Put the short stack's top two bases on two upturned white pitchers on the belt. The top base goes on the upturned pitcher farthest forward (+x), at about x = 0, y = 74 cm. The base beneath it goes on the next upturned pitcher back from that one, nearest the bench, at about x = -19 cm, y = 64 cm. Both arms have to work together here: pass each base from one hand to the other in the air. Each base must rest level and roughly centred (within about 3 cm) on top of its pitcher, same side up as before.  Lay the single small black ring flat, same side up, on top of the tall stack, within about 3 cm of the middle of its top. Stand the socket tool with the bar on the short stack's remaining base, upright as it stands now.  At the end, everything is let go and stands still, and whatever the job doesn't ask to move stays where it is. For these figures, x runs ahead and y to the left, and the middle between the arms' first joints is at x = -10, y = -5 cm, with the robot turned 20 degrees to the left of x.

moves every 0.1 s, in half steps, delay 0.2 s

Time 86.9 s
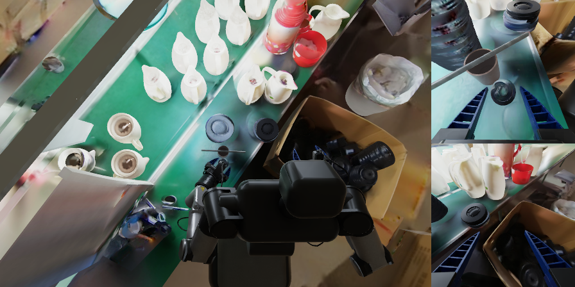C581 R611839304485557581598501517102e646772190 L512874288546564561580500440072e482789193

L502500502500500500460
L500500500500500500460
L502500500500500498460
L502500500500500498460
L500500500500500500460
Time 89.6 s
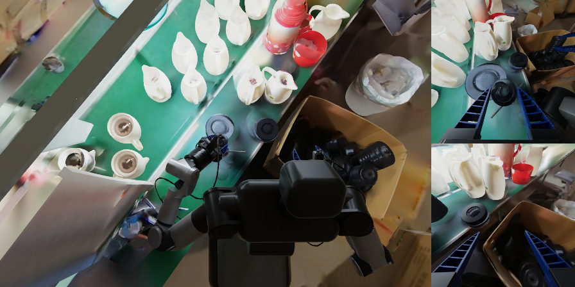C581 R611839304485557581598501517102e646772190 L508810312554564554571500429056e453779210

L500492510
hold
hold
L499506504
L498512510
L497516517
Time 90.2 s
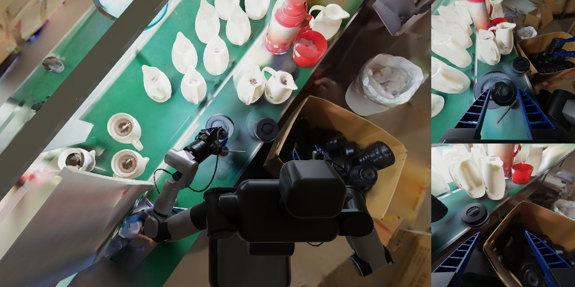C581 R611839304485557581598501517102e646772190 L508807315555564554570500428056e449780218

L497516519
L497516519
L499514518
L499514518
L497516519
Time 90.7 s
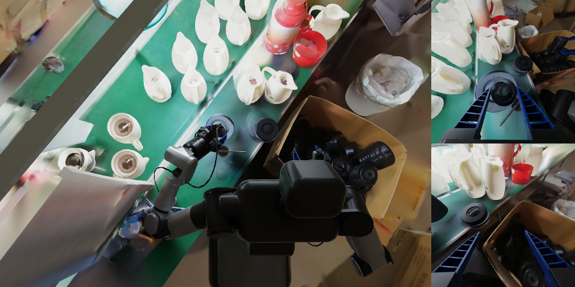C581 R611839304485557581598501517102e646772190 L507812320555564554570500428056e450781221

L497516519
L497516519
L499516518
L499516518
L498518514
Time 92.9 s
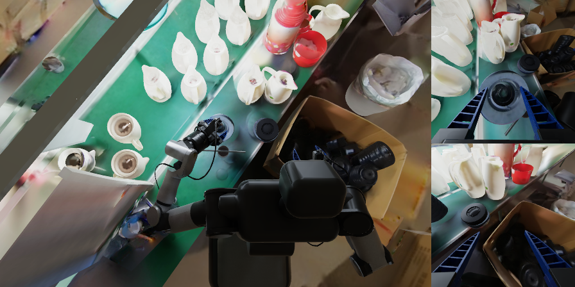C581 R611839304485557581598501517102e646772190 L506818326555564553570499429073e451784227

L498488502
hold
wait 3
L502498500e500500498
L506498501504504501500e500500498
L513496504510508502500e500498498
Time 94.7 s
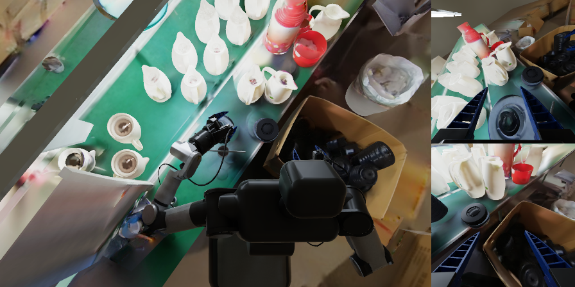C581 R611839304485557581598501517102e646772190 L520804331567541562549539422073e447779227

L524478500539508506500e495488491
L518482499538504508500e495488491
L510480500538500510500e493486491
L504482499538498512500e493486491
L496484501536494513500e493486491
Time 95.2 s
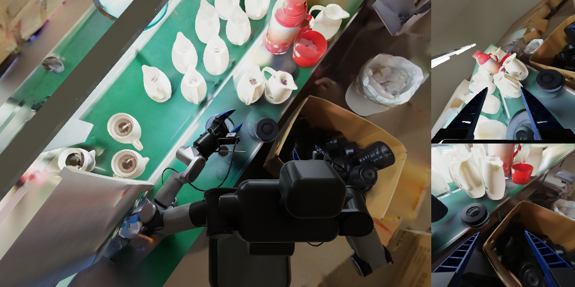C581 R611839304485557581598501517102e646772190 L525797332568523569541566438073e445777226

L490488500532490513500e495486491
L486490498533488515500e495488491
L479492497531484517500e495486493
L471500498525482518500e495486493
L467502497521480519500e495488493
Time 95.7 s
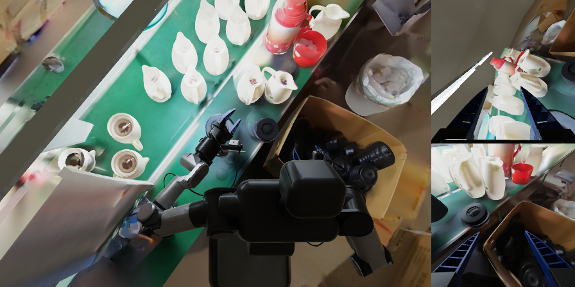C581 R611839304485557581598501517102e646772190 L522791333559505581533590471073e444773224

L465504495521480521500e495488493
L465508493517480520500e495488495
L463510494514480522500e495490495
L461512494511480521500e497490494
L464510491509482519500e497492494
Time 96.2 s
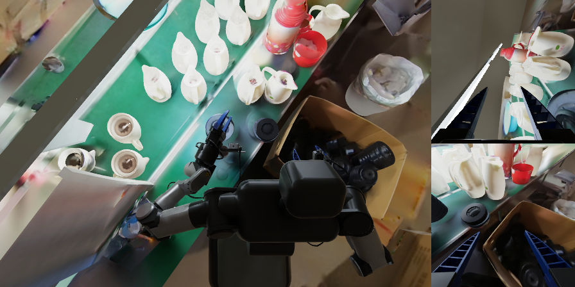C581 R611839304485557581598501517102e646772190 L513790333545498589519598492073e442770223

L466514491507484517500e497492496
L470512492504486514500e497494496
L477512494504488514500e497494496
L483510493502490510500e500496498
L489508496499496506500e500496498
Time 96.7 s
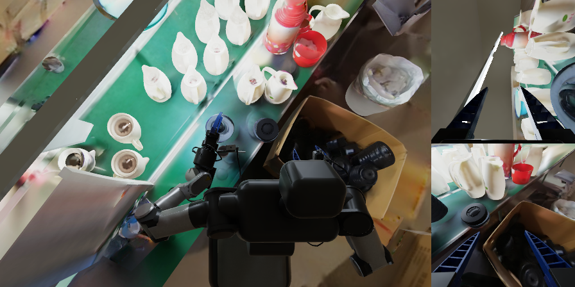C581 R611839304485557581598501517102e646772190 L504791332530496595503600503073e441768222

L495504497e500498498
L498504498
L500504498
hold
hold
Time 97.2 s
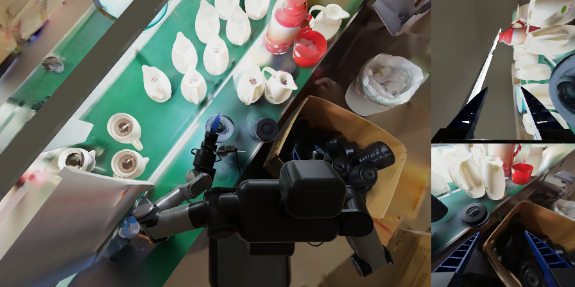C581 R611839304485557581598501517102e646773190 L503792332529497596501600503073e441768222

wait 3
R499504504499504504500e501504504
R496514513495512519500e498518512
R488526526490522538500e496536527
R482534541484534553500e494550541
R472536553479540562500e492562554
R455534562477540570500e490564564
R443528566475540575500e489562571
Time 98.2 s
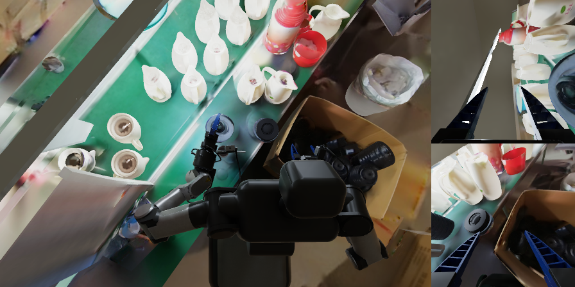C581 R607846308482560578594534496102e645779196 L503792331529497596501600503073e441768222

R435518565473538575500e487558573
R431508561472532569500e485550571
R436498555475524559500e486540565
R446492543481518546500e488528551
R468492527490510526500e493516531
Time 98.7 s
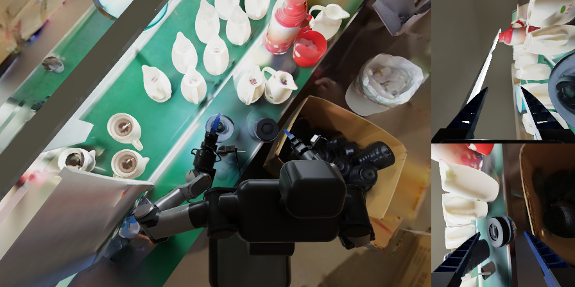C581 R591851322466563570547576455102e642793212 L503793331529497596501600503073e441768222

R488498512495504509500e496506513
R498500502
hold
hold
hold
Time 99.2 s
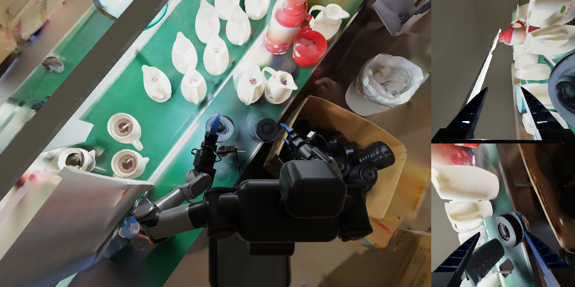C581 R585851327460562568532578447102e640797218 L503793331529497596501600503073e441768222

R500506514500500500460
R502514524500500500460
R503520532502500500460
R505522534502500500460
R503524534500500500460
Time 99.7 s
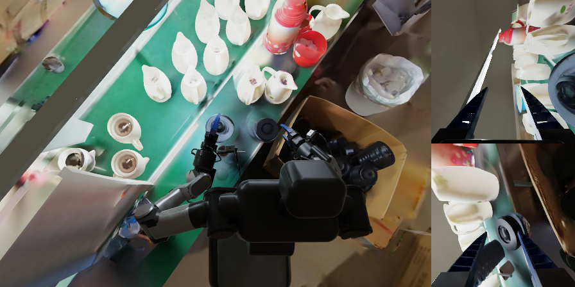C581 R586853330460562568531579447058e640798222 L503793331529497596501600503073e441768222

R501524534500500500460
R501524534500498500473
R499524533500498500490
R497524533
R491524532
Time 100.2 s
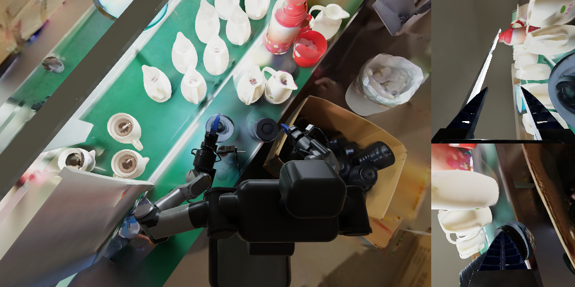C581 R587859339460561568531579447000e640800230 L503793331529497596501600503073e441768222

R481520523
R474518512
R469510493
R466502477
R465500469
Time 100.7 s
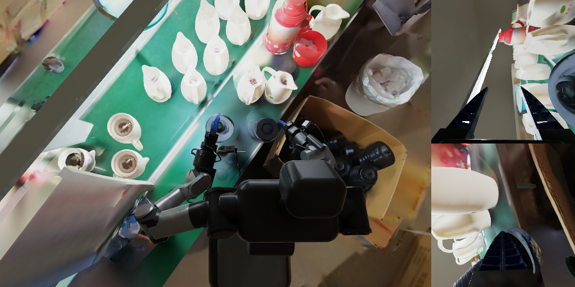C581 R583863343460561568531579447000e637801235 L503793331529497596501600503073e441768222

R465502467
R467502469
R467502469
R487492468e509494478
R505482469e529488477
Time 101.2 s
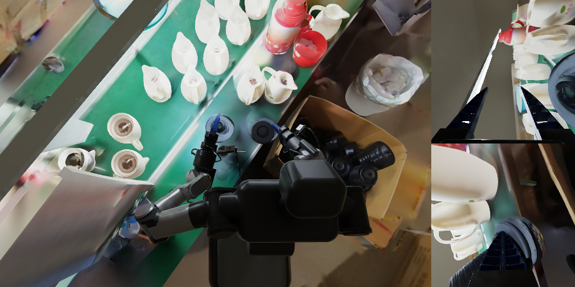C581 R576863337460561568532579448000e632802229 L503793331529497596501600503073e441768222

R518474461502498500514
R515472451504500501507
R500488445509500507512
R481502446514500510507
R475514443513500508518
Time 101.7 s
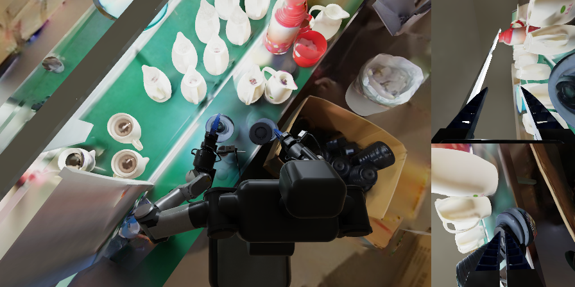C581 R577857329459558570530581450009e635799221 L503793331529497596501600503073e441768222

R475516443513500508513
R473514443514500510519
R475516445511498508513
R486514462507498505507
R487512470507498503513
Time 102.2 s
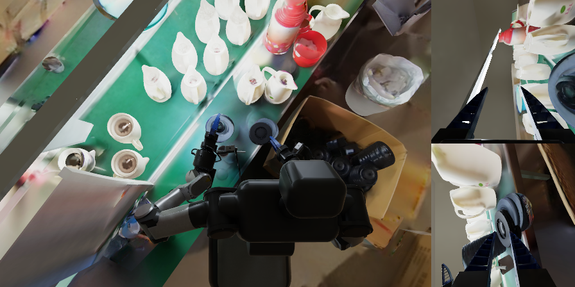C581 R570858316455542578521591463037e634796210 L503793331529497596501600503073e441768222

R485510472509500505512
R485514468507500505507
R488512474505500503500
R490512485505498503505
R491514491505498503505
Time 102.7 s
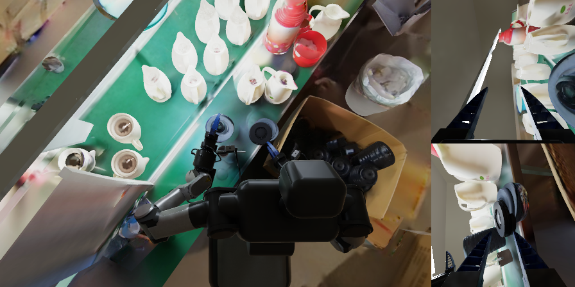C581 R567859310453535581518594469049e634795209 L503793331529497596501600503073e441768222

R493514497
R493512497504500501500
R492508499
R491512497502500502500
R494508499505500503500
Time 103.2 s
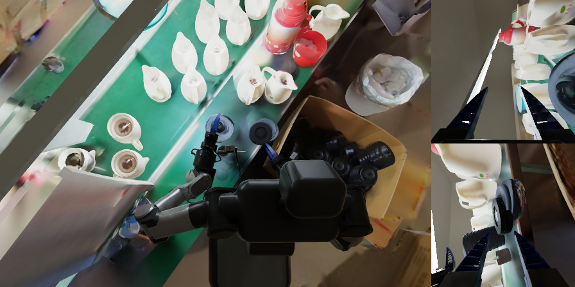C581 R566862308452531582516595473053e633796211 L503793331529497596501600503073e441768222

R496506499
R496504499
hold
hold
hold
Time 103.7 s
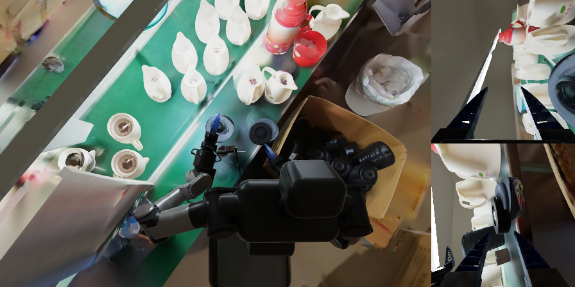C581 R565863308452529583514596475053e632797212 L503793331529497596501600503073e441768222

hold
R494504511498498498500
R490506524
R487502534
R485504537
R485504535
R487502530
R493494517502500502489
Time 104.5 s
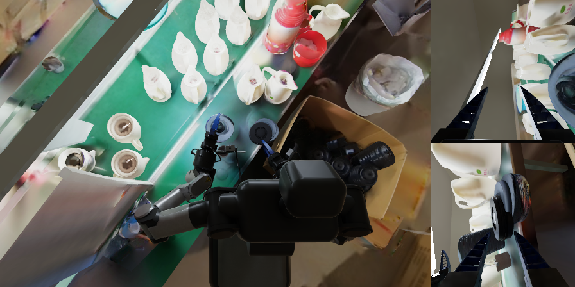C581 R561864315451530582515595474053e630800217 L503793331529497596501600503073e441768222

R499488508507500503489
R502482502509500505477
R502482498509500505483
R500482498509500505476
R500482500507500505484
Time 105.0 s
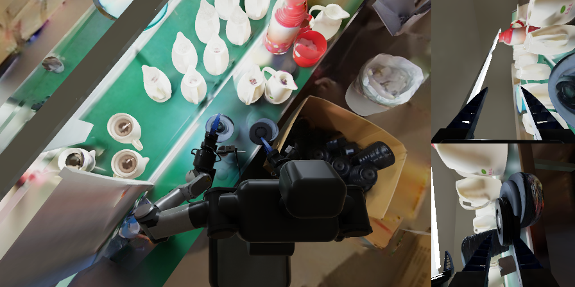C581 R560861318451523584512597480028e629801219 L503793331529497596501600503073e441768222

R500490500505500503479
R502498500502500500483
R500500500500500500483
R500498500500500500483e509500505
Re509500505
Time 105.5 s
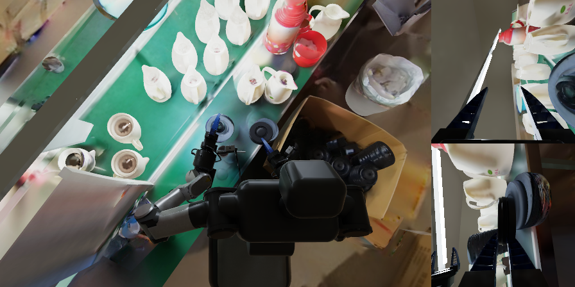C581 R560859317450520584510598483018e630801219 L503793331529497596501600503073e441768222

R498480500
R498464502
R490436514502494502490
R484418525503490504490
R474400541507486505490
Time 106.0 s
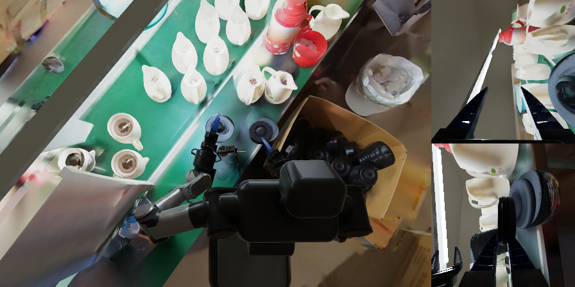C581 R559853318448520583510598483018e633800220 L503793331529497596501600503073e441768222

R467398548509484505490
R459396551509482505490
R455398548509482505490
R446402545509480505490
R439406540509480505490
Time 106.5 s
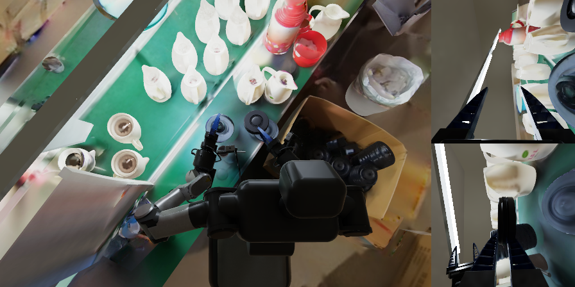C581 R551832327438515577509599488018e638799226 L503793331529497596501600503073e441768222

R429410535509478505490
R424412530509478507490
R419416529511476506490
R417422527509476505490
R417428527509478503490
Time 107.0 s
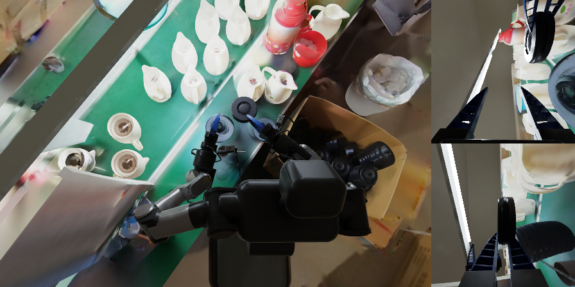C581 R534810336424507565505600495018e639800247 L503793331529497596501600503073e441768222

R419428523509478505490
R434444516507482505490
R450458514506486501490
R475482508504494499490
R492490503
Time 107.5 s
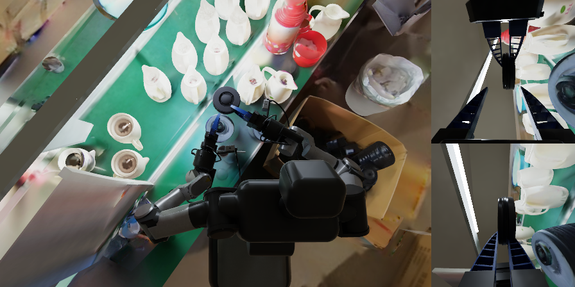C581 R514794342413500549501600501018e635795270 L503793331529497596501600503073e441768222

hold
hold
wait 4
R499500496 L501498504500500500493
R499500492 L501498508500500500493
R499500492 L502498510502500498495
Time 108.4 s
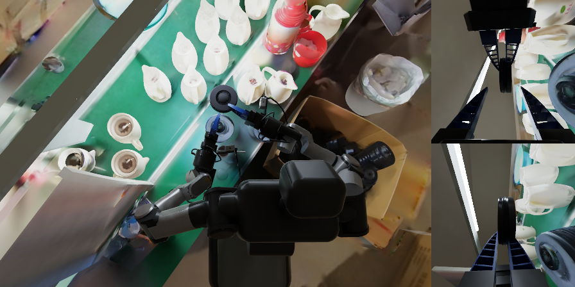C581 R513792342413500549501600503018e634793273 L503793331529497596500600503072e441768222

R499500492 L502496510502500500491
R499502492 L502498510500500500492
R499502492 L504496510500500500495
R499500494 L503494508
R499500494 L501496508502500500492
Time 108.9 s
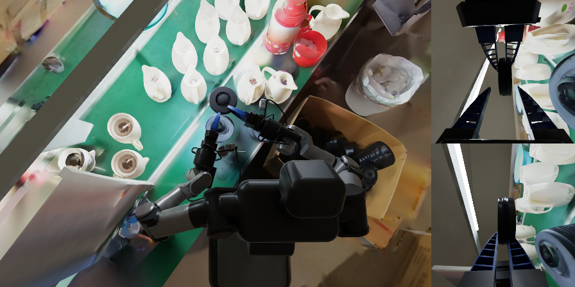C581 R513793340413500549501600503018e633794272 L503793333528498596501600502060e442769223

R499500492 L502496510502500500492
R499500492 L502496510500500500495
R499500494 L503496508
R499500494 L503494508502500500494
R499500492 L504494510502502500494
